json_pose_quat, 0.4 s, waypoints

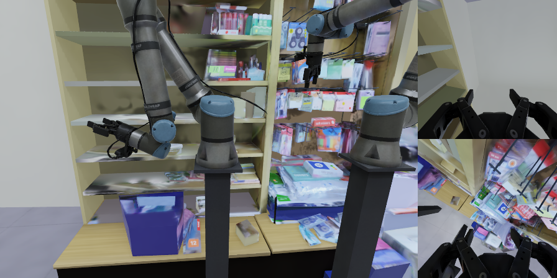R 449 -245 876, 22 -10 -97, 63 -74 22, 88. L 137 779 740, 19 93 33, -98 19 3, 87. Camera -716 333 887, 97 -2 -25, -2 -100 0
{"right": {"position": [0.449, -0.245, 0.876], "rotation": [0.084, 0.930, 0.348, 0.086], "gripper": 0.088}, "left": {"position": [0.137, 0.779, 0.740], "rotation": [0.622, -0.358, 0.456, 0.526], "gripper": 0.087}}

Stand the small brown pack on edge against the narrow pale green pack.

{"right": {"position": [0.448, -0.151, 0.714], "rotation": [0.129, 0.748, 0.645, -0.089]}, "left": {"gripper": 0.088}}
